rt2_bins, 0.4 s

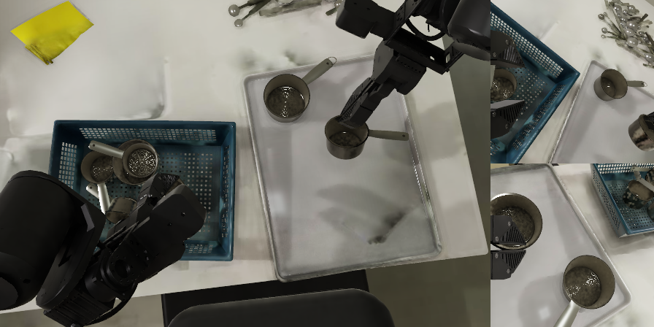R 372 -184 105, -29 39 -87, 85 -32 -42, 6. L 263 109 179, 50 -19 -85, -79 -51 -34, 44. Camera 163 -6 862, 20 1 -98, -12 -99 -4

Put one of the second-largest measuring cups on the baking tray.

0 131 100 126 132 89 131 255 121 163 119 124 141 165 179
